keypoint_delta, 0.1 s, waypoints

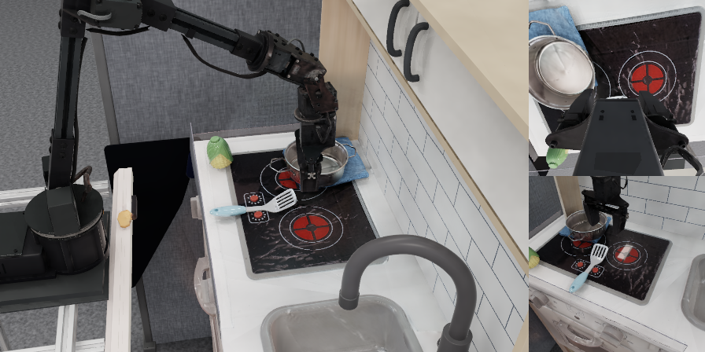R 64 572 730, 4 100 1, 3 1 -100, 56. Camera 645, 0 63 78, 100 0 0

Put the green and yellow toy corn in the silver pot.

R470496527497500500502500500
